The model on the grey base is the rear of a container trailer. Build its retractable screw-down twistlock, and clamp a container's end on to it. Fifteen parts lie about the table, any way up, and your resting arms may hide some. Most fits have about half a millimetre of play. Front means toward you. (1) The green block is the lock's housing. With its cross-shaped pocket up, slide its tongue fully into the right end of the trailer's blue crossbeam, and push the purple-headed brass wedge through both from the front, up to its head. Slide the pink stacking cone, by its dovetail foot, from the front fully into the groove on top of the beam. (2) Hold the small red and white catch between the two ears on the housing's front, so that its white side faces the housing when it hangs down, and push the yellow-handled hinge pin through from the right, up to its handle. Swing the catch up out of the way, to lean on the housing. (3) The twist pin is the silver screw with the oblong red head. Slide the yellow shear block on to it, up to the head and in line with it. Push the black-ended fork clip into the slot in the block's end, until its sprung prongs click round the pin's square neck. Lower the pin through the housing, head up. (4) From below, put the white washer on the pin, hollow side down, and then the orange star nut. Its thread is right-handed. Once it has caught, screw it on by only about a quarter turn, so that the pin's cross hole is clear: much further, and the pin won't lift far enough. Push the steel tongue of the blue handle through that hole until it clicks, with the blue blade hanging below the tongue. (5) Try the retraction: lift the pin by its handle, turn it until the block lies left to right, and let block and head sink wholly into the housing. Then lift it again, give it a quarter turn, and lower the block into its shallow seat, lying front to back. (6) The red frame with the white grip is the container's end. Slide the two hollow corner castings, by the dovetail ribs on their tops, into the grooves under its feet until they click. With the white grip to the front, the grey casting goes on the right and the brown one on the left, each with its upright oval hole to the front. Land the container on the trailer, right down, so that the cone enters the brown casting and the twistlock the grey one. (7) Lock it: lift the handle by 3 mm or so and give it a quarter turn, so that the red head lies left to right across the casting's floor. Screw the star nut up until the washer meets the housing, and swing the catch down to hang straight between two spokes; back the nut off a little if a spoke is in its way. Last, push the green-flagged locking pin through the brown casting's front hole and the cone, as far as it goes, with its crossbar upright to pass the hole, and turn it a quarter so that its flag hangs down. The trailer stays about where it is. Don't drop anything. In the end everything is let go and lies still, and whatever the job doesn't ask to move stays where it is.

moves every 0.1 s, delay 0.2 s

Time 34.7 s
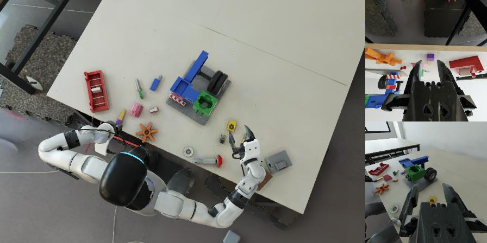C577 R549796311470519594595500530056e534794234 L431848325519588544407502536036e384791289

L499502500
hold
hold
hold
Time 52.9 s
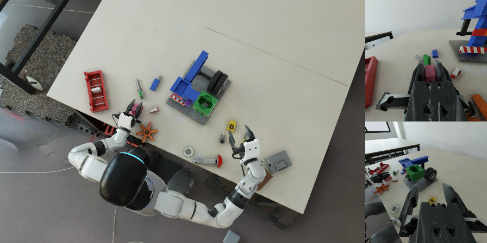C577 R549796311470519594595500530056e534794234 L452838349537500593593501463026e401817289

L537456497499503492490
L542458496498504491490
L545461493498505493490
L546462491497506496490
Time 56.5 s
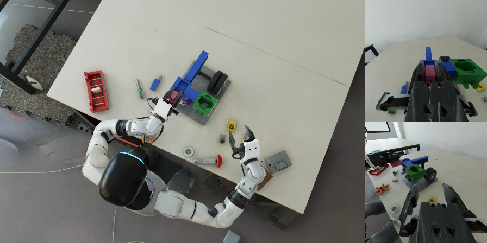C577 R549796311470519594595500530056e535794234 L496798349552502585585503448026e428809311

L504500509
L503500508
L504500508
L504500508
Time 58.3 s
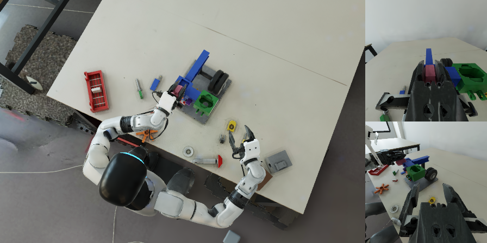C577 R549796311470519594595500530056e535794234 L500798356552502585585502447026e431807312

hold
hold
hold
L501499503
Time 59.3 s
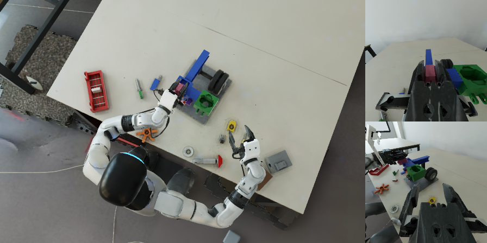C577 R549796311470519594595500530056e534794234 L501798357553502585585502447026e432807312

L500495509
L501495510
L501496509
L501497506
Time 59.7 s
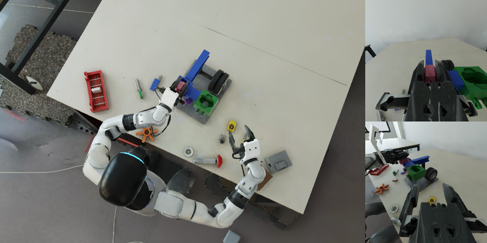C577 R549796311470519594595500530056e534794234 L502798359553502585585502447026e433806312

L500498503500499500490
L500499501
L500500499500501500490
hold
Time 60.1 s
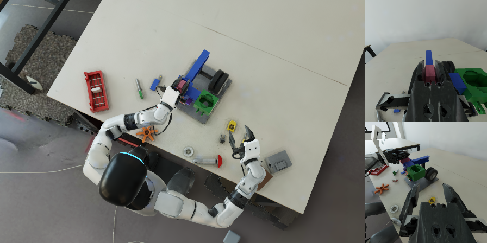C577 R549796311470519594595500530056e534794234 L503798360552501585585502448026e434806312

hold
hold
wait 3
L500500500500500500514
L501500500500501500506
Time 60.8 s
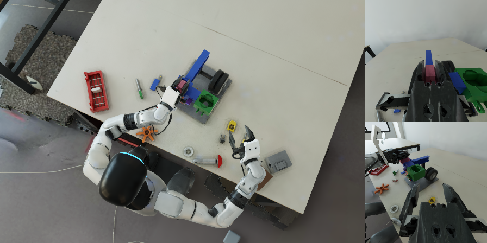C577 R549796311470519594595500530056e534794234 L503798360553501585585502447026e434806312

hold
L500502501
hold
hold
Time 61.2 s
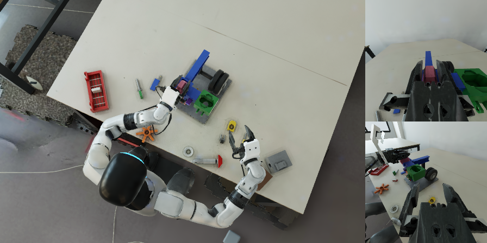C577 R549796311470519594595500530056e534794234 L503798360554500584584501446032e434806312

hold
hold
hold
L500500500500500500468
L500500500500500500468
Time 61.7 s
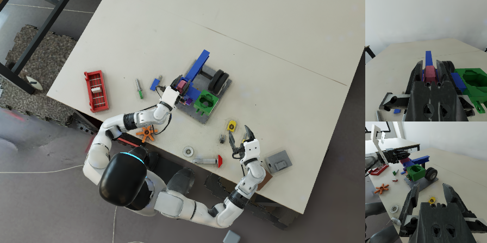C577 R549796311470519594595500530056e534794234 L503798360553501585584502447032e434806313

L500500500500500500475
L500500500500500500474
L500500500500500500474
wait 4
L500499502
L500497504
L500497505501500499490
L499496506
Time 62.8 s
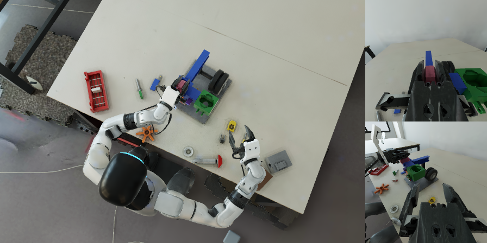C577 R549796311470519594595500530056e534794234 L503798360554501584584502446026e434805313

L498496506
L498496506
L499496506
L499496506
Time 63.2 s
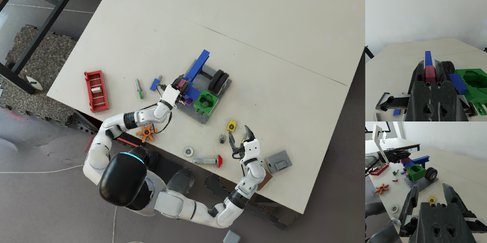C577 R549796311470519594595500530056e534794234 L504798361555501584584502445026e434805313

L499497504
L499498502
L500500500
L500501499500500500490
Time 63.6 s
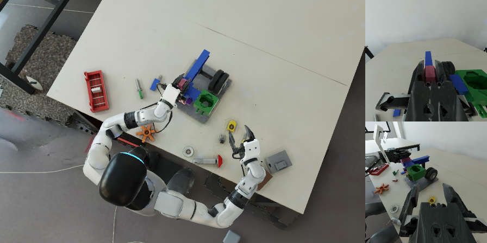C577 R549796311470519594595500530056e534794234 L504798362554501584584502446026e434805313

hold
hold
hold
hold
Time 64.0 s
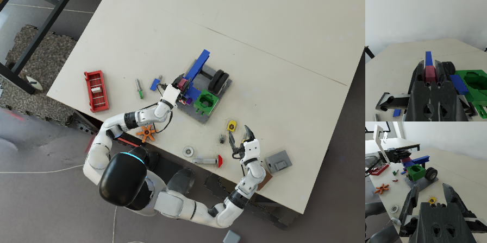C577 R549796311470519594595500530056e534794234 L504798362554501584584502446026e435805313

L501500500500500500514
L501500500500501500511
L501500500500500500509
hold
L494500494
L490499486
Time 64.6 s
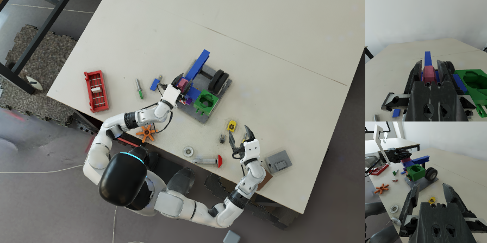C577 R549796311470519594595500530056e534794234 L504798361555501584583502445036e434805313

L488498480
L489498478
L493500485
L498500491
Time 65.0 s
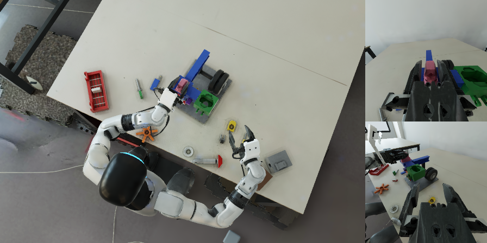C577 R549796311470519594595500530056e534794234 L501798357554500584584502446036e431806312

L501501497
L500502498
L500503499
L501502499
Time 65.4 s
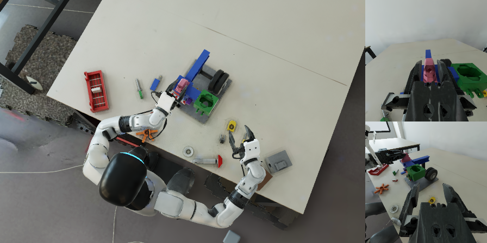C577 R549796311470519594595500530056e534794234 L500797355554500584584502446036e430807312

L501502499
hold
hold
hold
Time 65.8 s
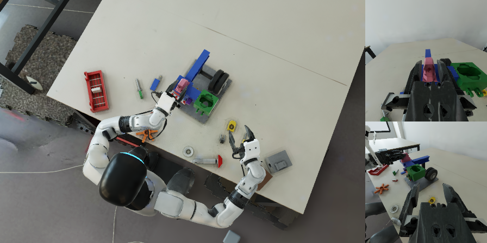C577 R549796311470519594595500530056e534794234 L500798354554500584584502446036e429807312

L496500494
L492500489
L491499484
L491498482
L494498488
L497499494
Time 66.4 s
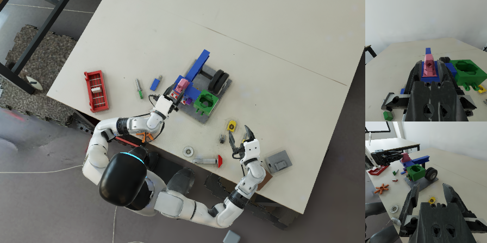C577 R549796311470519594595500530056e534794234 L497798350554501584584502446036e427808311

hold
hold
hold
L494509495500506504489
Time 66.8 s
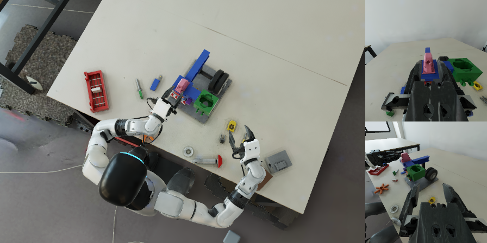C577 R549796311470519594595500530056e534794234 L496797349555500584584502445036e425809311

L488518490499512508489
L480531486497518514494
L478539482494522519500
L475545484491523522500
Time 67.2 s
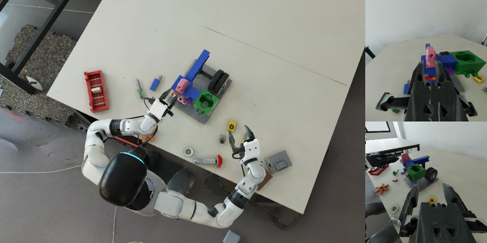C577 R549796311470519594595500530056e534794234 L491804347563508578577509437026e417807310

L475547486488522522500
L472548490485518521500
L469548492483515521500
L464548493480511520500
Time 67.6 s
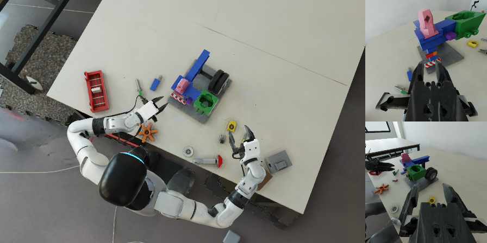C577 R549796311470519594595500530056e534794234 L481821342574536557554519418026e402800308

L460547493478509518500
L462541493478505515500
L465535494480503512500
L478521496488501507500
